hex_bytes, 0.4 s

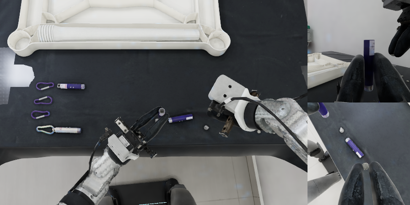R 144 589 146, -50 82 28, 49 0 87, 8. L 28 587 132, 70 -35 63, 66 -1 -75, 12. Camera 719, 3 96 26, 100 -3 0

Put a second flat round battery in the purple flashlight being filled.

8F77607E3863800775F44800800800800800800FFF
